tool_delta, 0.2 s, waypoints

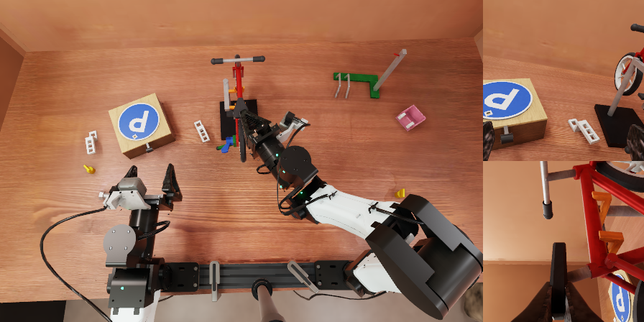R -4 568 301, -55 -2 84, -1 100 1, 10. L -220 599 179, 2 7 100, 99 -17 -1, 92. Camera 786, -2 95 32, 100 2 0

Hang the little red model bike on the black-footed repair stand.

R498506497498500500490 L500500500
